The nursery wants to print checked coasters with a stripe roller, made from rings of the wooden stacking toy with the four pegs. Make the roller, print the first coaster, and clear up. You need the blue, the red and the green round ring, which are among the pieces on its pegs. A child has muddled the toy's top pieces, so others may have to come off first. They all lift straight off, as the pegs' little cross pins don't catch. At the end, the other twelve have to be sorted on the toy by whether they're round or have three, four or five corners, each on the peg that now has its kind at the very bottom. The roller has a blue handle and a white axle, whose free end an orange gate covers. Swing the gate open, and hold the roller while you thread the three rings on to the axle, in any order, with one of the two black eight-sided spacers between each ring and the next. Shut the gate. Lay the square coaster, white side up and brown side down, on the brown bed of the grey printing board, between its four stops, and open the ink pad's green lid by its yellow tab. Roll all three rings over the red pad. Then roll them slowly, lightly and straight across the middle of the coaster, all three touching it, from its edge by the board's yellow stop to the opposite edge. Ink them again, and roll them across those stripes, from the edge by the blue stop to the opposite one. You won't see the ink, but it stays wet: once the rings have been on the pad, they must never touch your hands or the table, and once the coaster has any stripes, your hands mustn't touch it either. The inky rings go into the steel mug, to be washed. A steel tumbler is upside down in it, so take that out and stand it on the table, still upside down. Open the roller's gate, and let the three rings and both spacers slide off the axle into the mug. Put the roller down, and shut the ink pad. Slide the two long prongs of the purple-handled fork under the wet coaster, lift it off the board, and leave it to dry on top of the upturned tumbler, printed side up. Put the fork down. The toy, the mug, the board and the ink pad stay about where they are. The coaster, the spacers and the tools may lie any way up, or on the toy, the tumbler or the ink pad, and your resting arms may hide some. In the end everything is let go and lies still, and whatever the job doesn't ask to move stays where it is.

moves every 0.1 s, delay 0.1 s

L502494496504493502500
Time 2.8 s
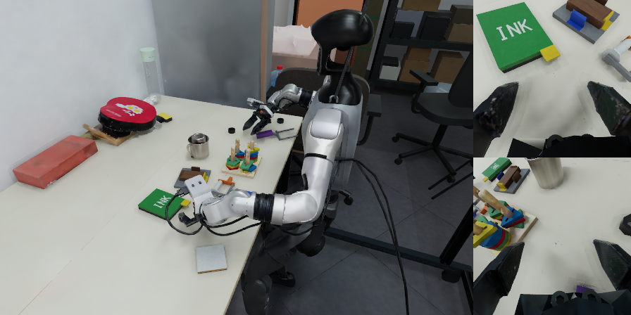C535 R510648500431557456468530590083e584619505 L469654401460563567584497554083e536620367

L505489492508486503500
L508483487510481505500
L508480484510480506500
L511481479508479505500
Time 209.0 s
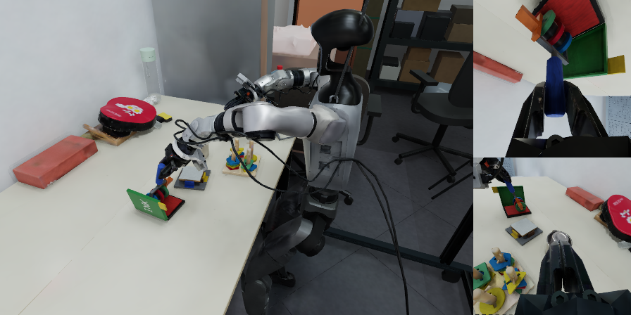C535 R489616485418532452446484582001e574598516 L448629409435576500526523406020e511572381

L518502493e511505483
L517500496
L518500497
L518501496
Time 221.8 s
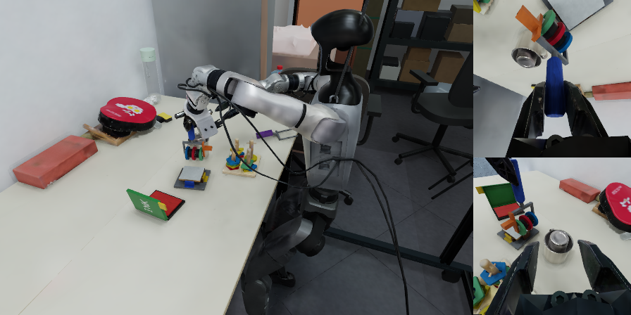C535 R482623482415537463458492590058e567603514 L464618451475586544422508438020e507568402

R488522500499510492506
R487519499498510492500
R486519496498509492500
R492514498499506494500
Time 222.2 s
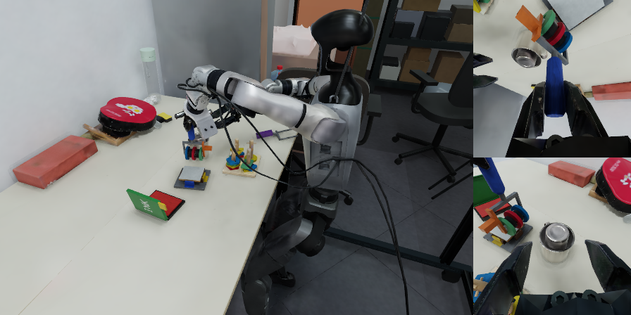C535 R477629482414543472467497594063e561607511 L464618451475586544422508438020e507568402

R493511498500504496500
R492509497500503497500
R491508496
R493507497500502498500
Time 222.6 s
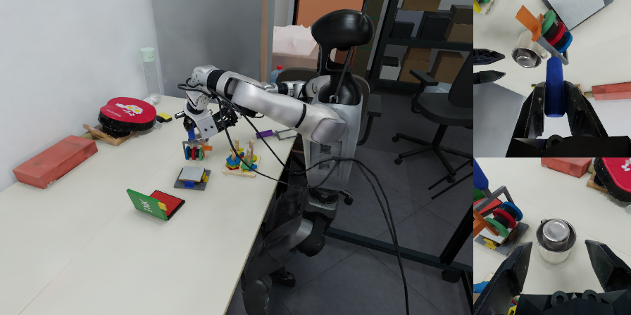C535 R475633481415547476472499596063e557608509 L464618451475586544422508438020e507568402

R493506497
R493505497500501499500
R493505497500501499500
R494503497
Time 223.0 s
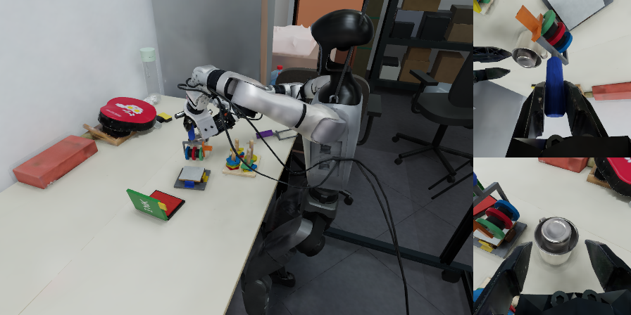C535 R473635481416549477475501597063e555609507 L465618451475586544422508438020e507568402

R495500497
R497499498
R498498497
R498498497
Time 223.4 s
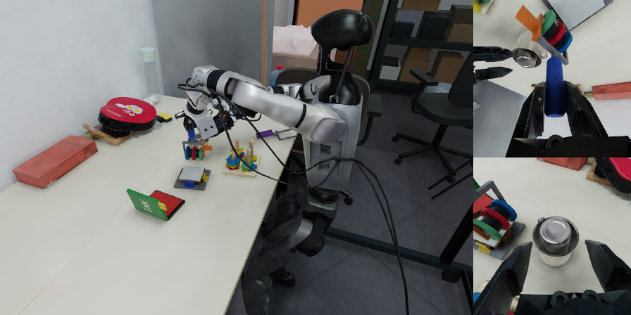C535 R472636481416550478476502597063e554610507 L465618451475586544422508438020e507568402

R498498497
R498498497
R499498497
R499498498
hold
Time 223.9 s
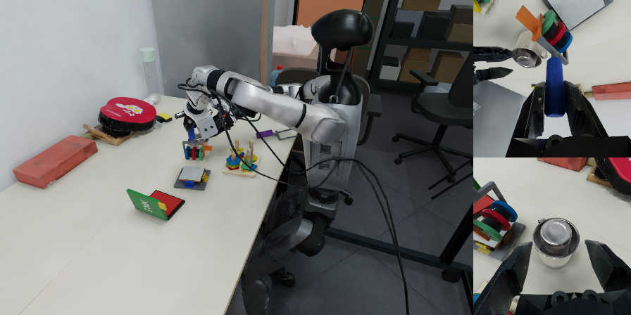C535 R471636480416549478475501597063e554610506 L465618451475586544422508438020e507568402

hold
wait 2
R493504498
R486508496
R481512497501501499500
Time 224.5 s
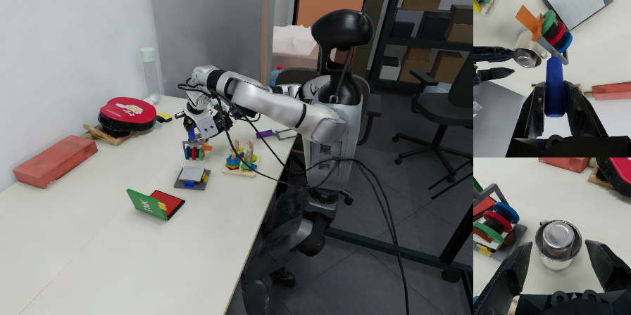C535 R469636479416549477474501597063e552610505 L465618451475586544422508438020e507568402

R481514500
R488510502501502499462
R495506504501502499462
R499502503500501500476
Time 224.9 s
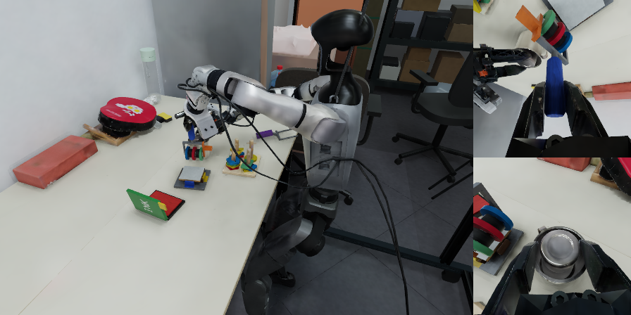C535 R464639478416550479476500597049e547611502 L465618451475586544422508438020e507568402

R500502501500500500480
R500501501500500500480
R500502501500500499480
R500494501
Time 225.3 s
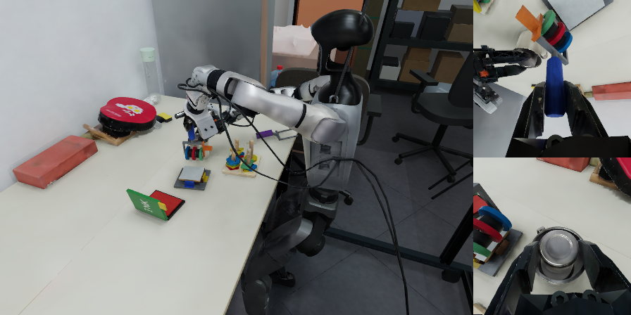C535 R464639478416549479476500597047e547610502 L465618451475586544422508438020e507568402

R500486500
R500475499
R499467498
R500465498
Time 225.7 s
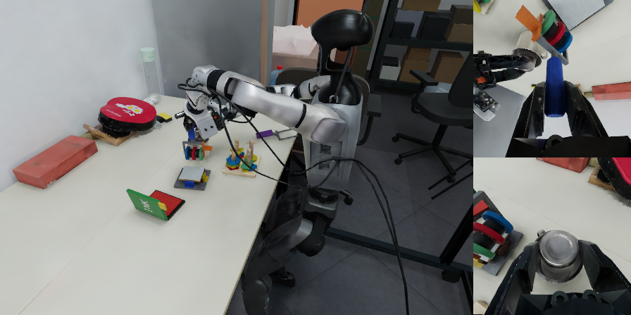C535 R464635479416551479476499597047e546608502 L465618451475586544422508438020e507568402

R501466498
R501465498
R500465498
R500476499
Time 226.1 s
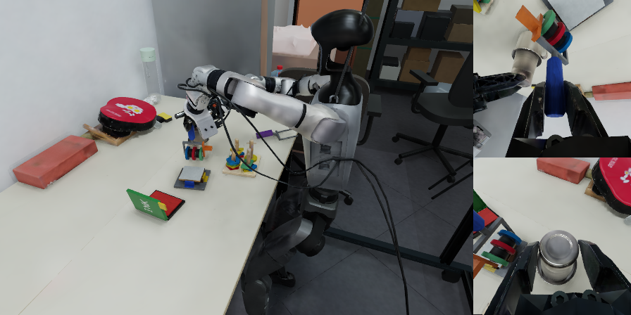C535 R464624478416551479476499597047e545603504 L465618451475586544422508438020e507568402

R501488500
R501494500
R500494500
R500495500
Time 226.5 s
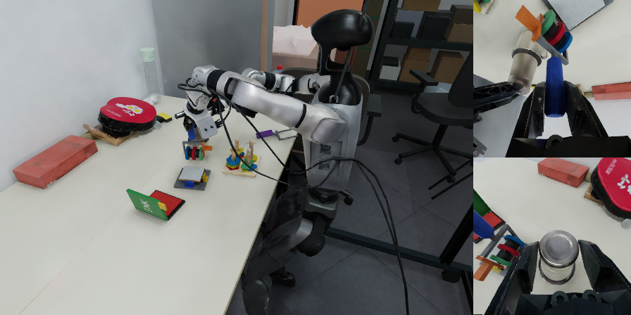C535 R464621478417551479475500597047e544601504 L465618451475586544422508438020e507568402

R499495500
R499496500
R500497500
R500498499
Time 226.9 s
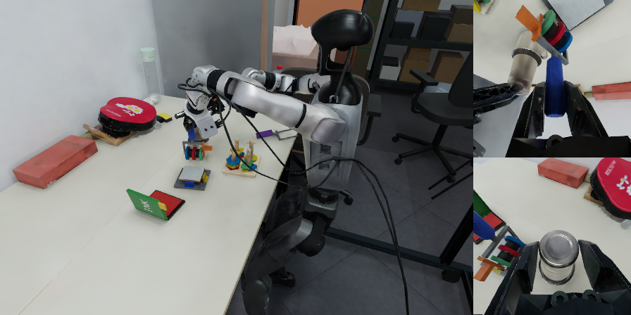C535 R464620478416551479476500597047e544601504 L465618451475586544422508438020e507568402

hold
hold
hold
R485488514500505501490
R471476529500509501490
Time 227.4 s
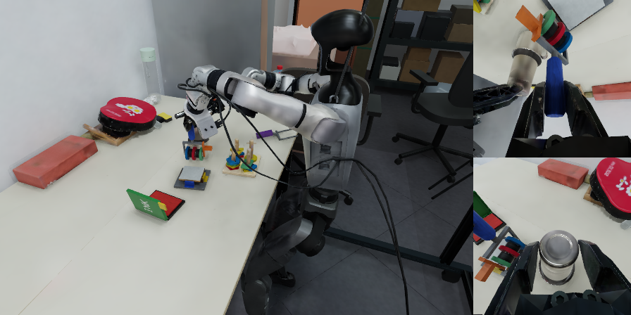C535 R462618479416550479476500597047e543599504 L465618451475586544422508438020e507568402

R474486542500512500490
R486505548500513498490
R494515547500512498490
R496509533501508499490
